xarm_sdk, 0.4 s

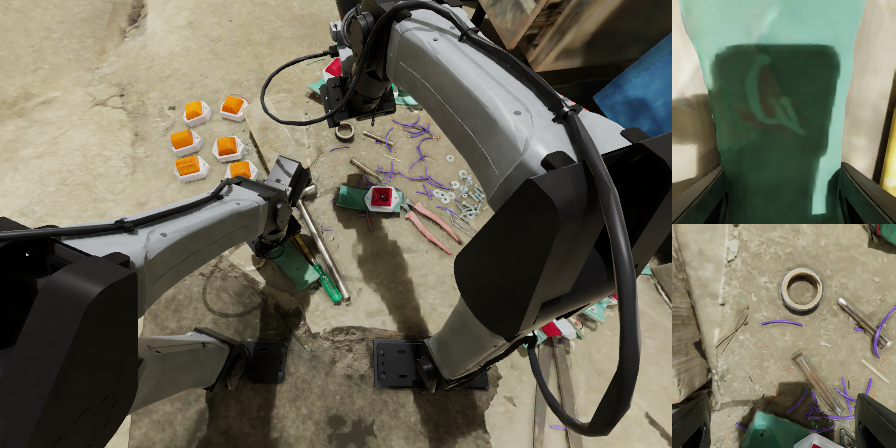R 442 -30 179, 43 14 -89, 30 -95 0, 72. L 248 139 7, 15 21 -97, 65 -76 -7, 53. Camera 62 -2 563, 37 0 -93, 1 -100 1
right.set_servo_cartesian([442.0, -29.6, 179.2, -179.8, -26.8, 17.2])
right.set_gripper_position(621)
left.set_servo_cartesian([247.9, 138.7, 6.9, -176.1, -14.5, 39.7])
left.set_gripper_position(455)

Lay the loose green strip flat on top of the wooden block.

right.set_servo_cartesian([441.7, -29.9, 181.3, -179.8, -27.2, 17.1])
right.set_gripper_position(617)
left.set_servo_cartesian([234.7, 145.5, 27.9, -172.3, -11.7, 36.3])
left.set_gripper_position(103)
